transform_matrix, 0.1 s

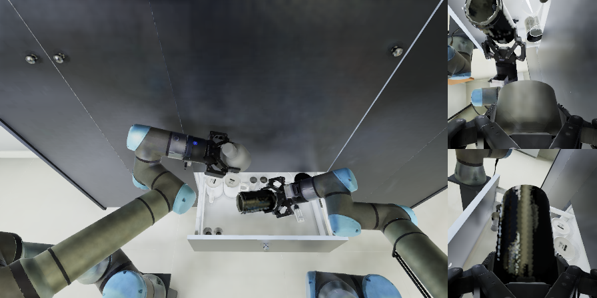R 309 -74 197, 9 74 -67, 95 15 29, 83. L 342 32 438, 3 -94 -35, 99 -3 16, 82. Camera -50 59 977, 62 3 -78, 1 -100 -3
right matrix: -0.313 0.945 0.093 0.309 0.658 0.145 0.739 -0.074 0.685 0.292 -0.668 0.197; gripper: 0.083
left matrix: 0.163 0.986 0.027 0.342 0.347 -0.032 -0.937 0.032 -0.923 0.163 -0.348 0.438; gripper: 0.082

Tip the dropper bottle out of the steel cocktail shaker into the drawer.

right matrix: -0.343 0.926 0.155 0.309 0.774 0.185 0.606 -0.072 0.533 0.328 -0.780 0.190; gripper: 0.043
left matrix: 0.163 0.986 0.027 0.342 0.347 -0.032 -0.937 0.032 -0.923 0.162 -0.348 0.438; gripper: 0.043
